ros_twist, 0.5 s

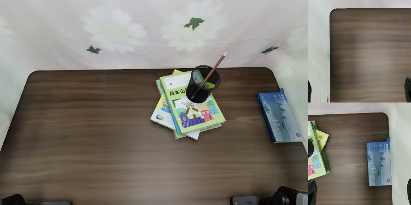R 278 -370 316, 46 -1 -89, -2 -100 0, 98. L 274 364 309, 44 0 -90, 2 -100 1, 98. Camera 55 -2 566, 46 -2 -89, -3 -100 1

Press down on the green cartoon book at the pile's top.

right_twist: {linear: {x: -0.025, y: 0.071, z: -0.017}, angular: {x: -0.11, y: 0.06, z: 0.53}}
right_gripper: {position: 0.098}
left_twist: {linear: {x: 0.017, y: -0.060, z: -0.049}, angular: {x: -0.30, y: 0.17, z: -0.16}}
left_gripper: {position: 0.088}
